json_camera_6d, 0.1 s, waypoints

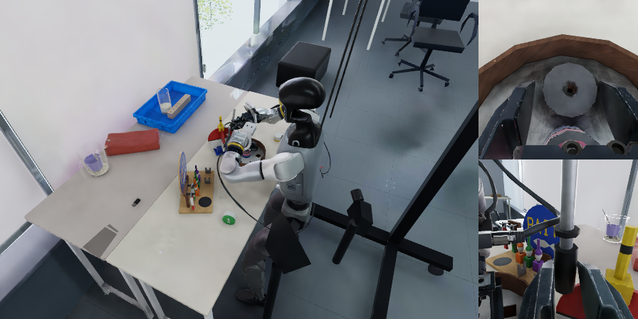R -27 -142 1290, -78 37 -51, -62 -58 53, 17. L 53 -59 1319, 33 11 94, 88 31 -35, 51. Camera 966, 1 -71 -70
{"right": {"position": [-0.027, -0.142, 1.290], "rotation": [0.103, -0.724, -0.682, -0.619, -0.583, 0.526], "gripper": 0.017}, "left": {"position": [0.053, -0.059, 1.319], "rotation": [0.330, -0.944, -0.003, 0.885, 0.311, -0.348], "gripper": 0.051}}

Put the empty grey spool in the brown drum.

{"right": {"position": [-0.027, -0.141, 1.290], "rotation": [0.101, -0.730, -0.676, -0.618, -0.578, 0.532], "gripper": 0.000}, "left": {"position": [0.047, -0.076, 1.287], "rotation": [0.332, -0.943, -0.004, 0.885, 0.313, -0.345], "gripper": 0.052}}
